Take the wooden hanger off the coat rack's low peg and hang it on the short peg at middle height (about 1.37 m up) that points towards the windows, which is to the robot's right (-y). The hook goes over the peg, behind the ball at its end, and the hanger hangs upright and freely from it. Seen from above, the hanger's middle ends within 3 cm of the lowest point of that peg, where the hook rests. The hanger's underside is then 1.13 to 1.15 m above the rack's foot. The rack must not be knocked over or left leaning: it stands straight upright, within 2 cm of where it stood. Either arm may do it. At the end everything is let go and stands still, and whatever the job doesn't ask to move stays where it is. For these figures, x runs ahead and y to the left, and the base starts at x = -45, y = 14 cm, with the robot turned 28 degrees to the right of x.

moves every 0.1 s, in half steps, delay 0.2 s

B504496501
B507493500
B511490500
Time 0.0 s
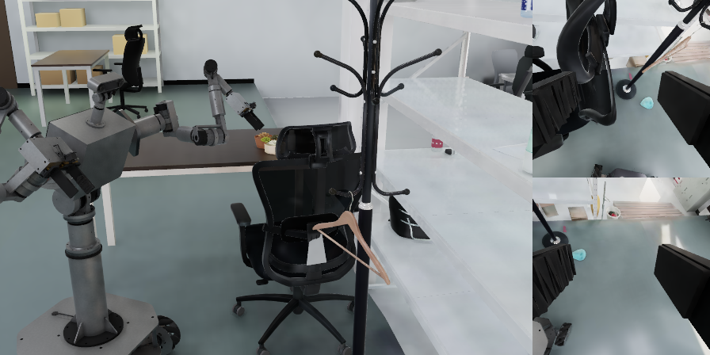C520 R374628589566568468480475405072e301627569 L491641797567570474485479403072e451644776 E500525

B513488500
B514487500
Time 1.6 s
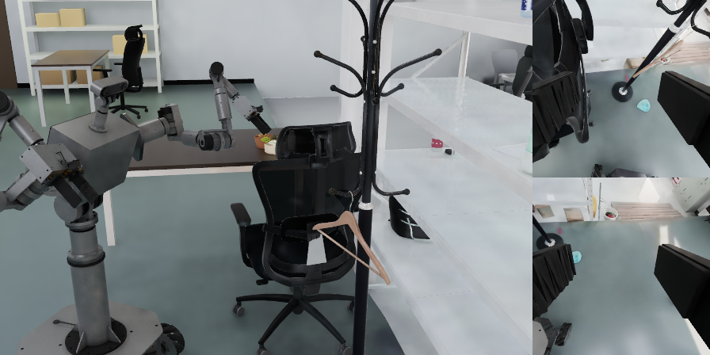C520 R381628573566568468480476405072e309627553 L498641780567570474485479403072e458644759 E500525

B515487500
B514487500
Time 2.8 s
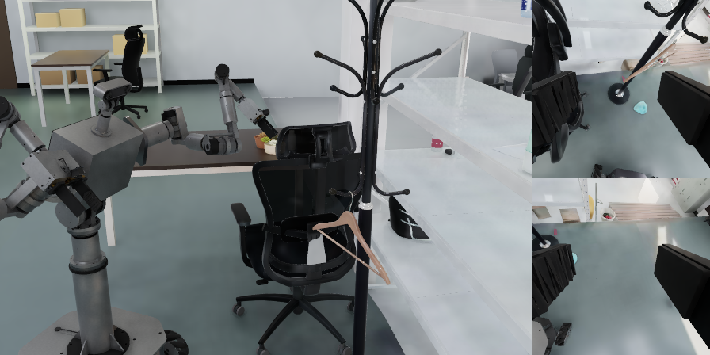C520 R388628559566568468480476405072e315627539 L505641767567570474485479403072e464644746 E500525

B514487500
B514487500
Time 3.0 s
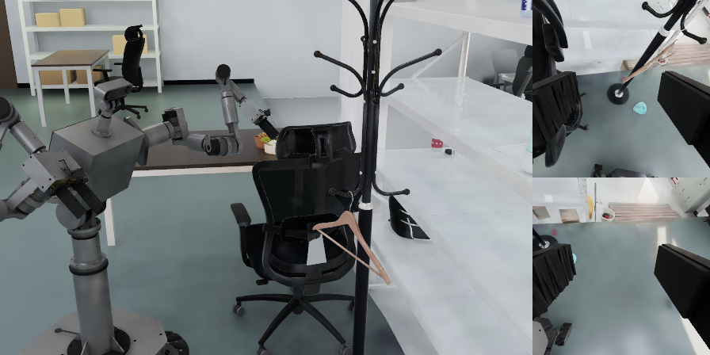C520 R389628557566568468480476405072e316627537 L506641764567570474485479403072e465644743 E500525

B514487500
B514487500
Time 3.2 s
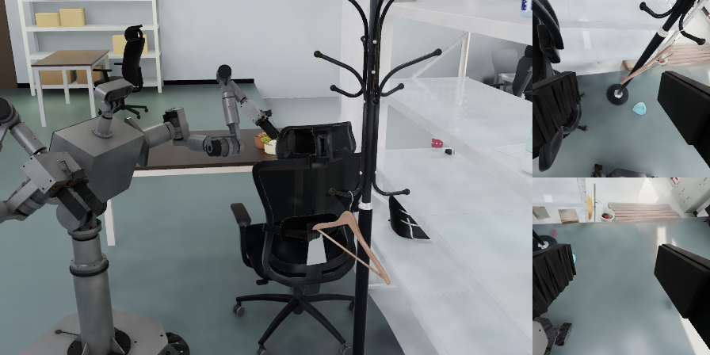C520 R390628554566568468480476405072e317627535 L507641762567570474485479403072e467644741 E500525

B514487500
B514486500
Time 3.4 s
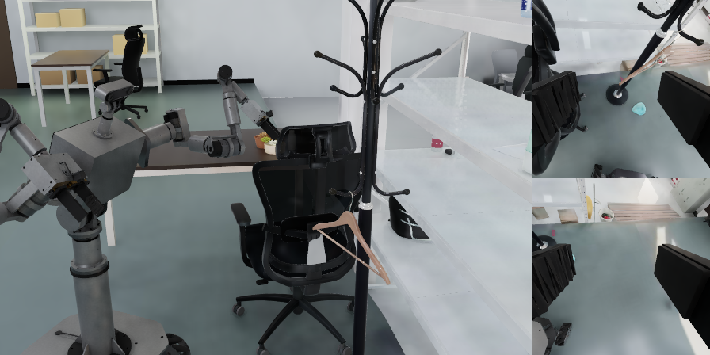C520 R391628552566568468480476405072e318627533 L508641760567570474485479403072e467644739 E500525

B514487500
B515487500
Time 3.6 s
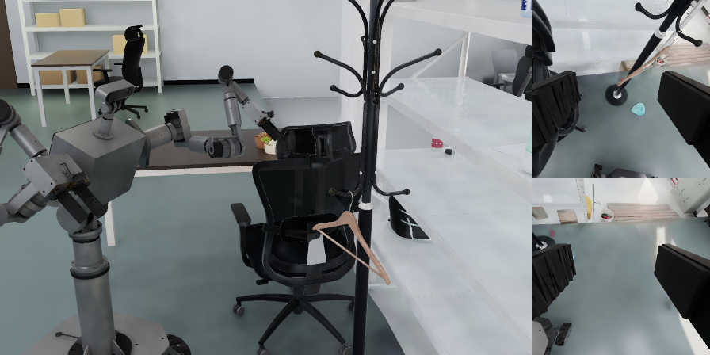C520 R392628550566568468480476405072e319627530 L509641757567570474485479403072e468644737 E500525

B515487500
B515487500
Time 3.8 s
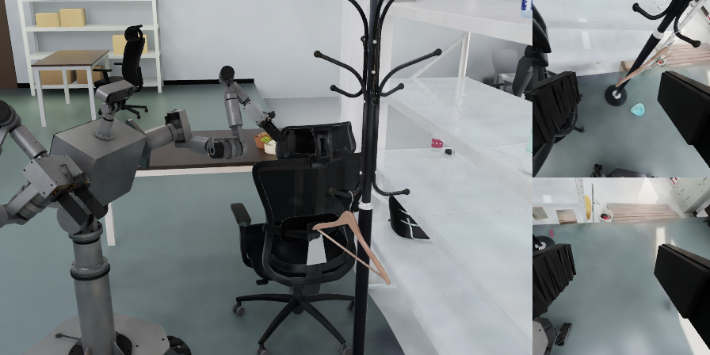C520 R393628548566568468480476405072e320627528 L510641755567570474485479403072e469644734 E500525

B514486500
B514486500
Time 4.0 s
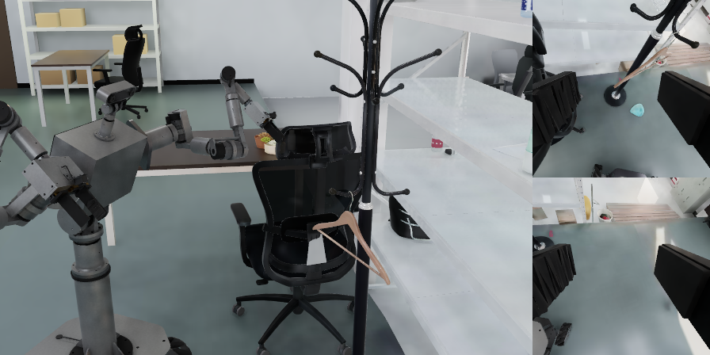C520 R394628545566568468480476405072e321627526 L511641753567570474485479403072e471644732 E500525

B514487500
B514487500
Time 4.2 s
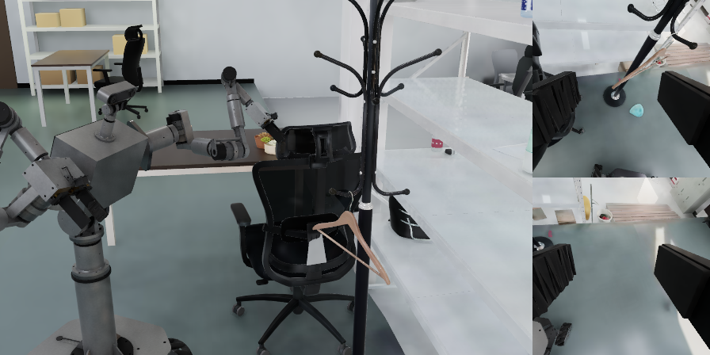C520 R395628543566568468480476405072e322627523 L512641751567570474485479403072e472644730 E500525

B514487500
B514487500
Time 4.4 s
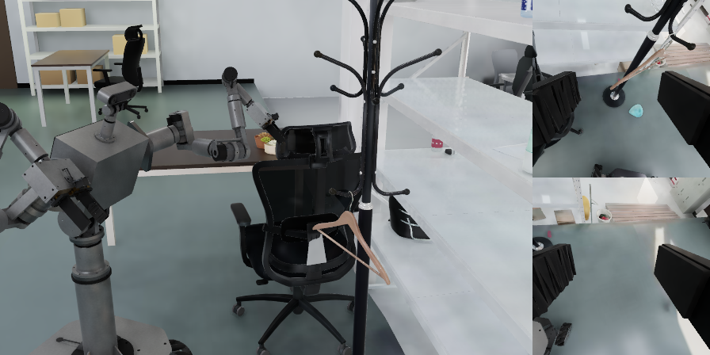C520 R396628541566568468480476405072e323627521 L513641748567570474485479403072e473644727 E500525

B514487500
B514487500
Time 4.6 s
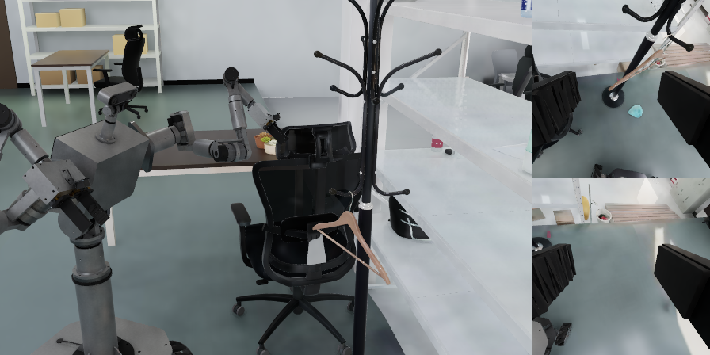C520 R397628538566568468480476405072e324627519 L514641746567570474485479403072e474644725 E500525

B511490500
B507494500
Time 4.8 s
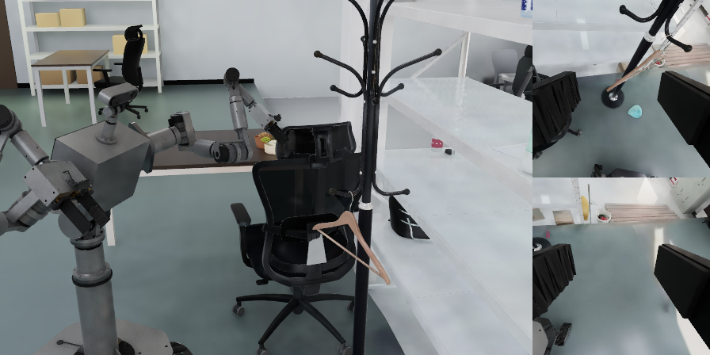C520 R398628536566568468480476405072e325627517 L515641744567570474485479403072e475644723 E500525

B504497500
hold
